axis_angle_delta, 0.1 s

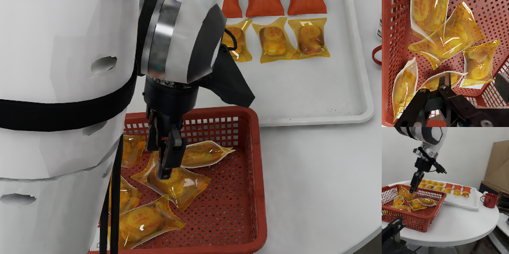R 424 35 113, -25 23 -94, -88 -45 12, 63. Camera -97 -209 855, 61 21 -76, 19 -97 -12

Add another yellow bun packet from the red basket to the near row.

position: -3.4 -0.2 -2.4; rotation: 0.28 0.12 0.95 8.1; gripper: 6.3
